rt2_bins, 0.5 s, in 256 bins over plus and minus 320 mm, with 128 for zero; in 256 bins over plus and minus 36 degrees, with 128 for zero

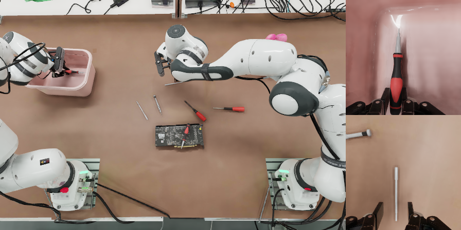R 507 28 69, 0 0 -100, 98 21 0, 39. L 565 647 34, 15 -19 -97, -99 5 -16, 19. Camera -44 38 1051, 32 1 -95, 0 -100 -1

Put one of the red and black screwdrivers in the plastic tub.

0 129 128 128 128 128 129 138 128 128 128 128 128 128 255
